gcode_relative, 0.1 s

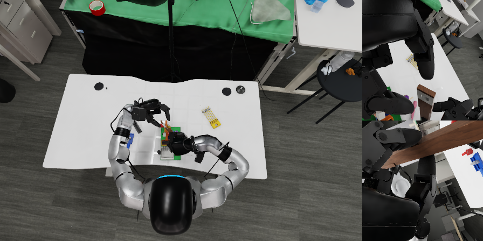R 258 -4 192, 77 34 -53, -51 84 -19, 17, tips 5 74 132, 3 99 127, -42 45 65. L 309 43 262, -59 -51 -62, -51 83 -21, 37, tips 13 -62 127, 11 -107 133, -36 -43 61. Camera -3 -33 1091, 36 0 -93, -2 -100 0

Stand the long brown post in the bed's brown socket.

T1 G91 G1 X0.0 Y0.0 Z0.0 A0.0 B0.0 C0.0 S0.0
T2 G91 G1 X0.0 Y0.0 Z0.0 A0.0 B0.0 C0.0 S33.8
